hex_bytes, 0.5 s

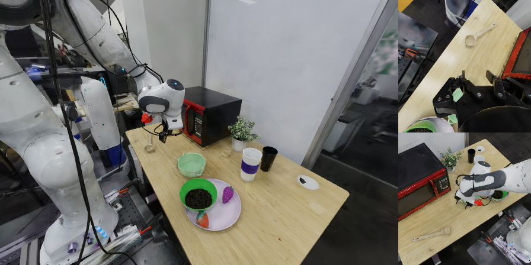R -178 440 700, -26 90 35, 39 -23 89, 64. Camera 606, 0 51 86, 100 0 0

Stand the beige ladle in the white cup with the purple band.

A12896A4C72A8AFAB5423
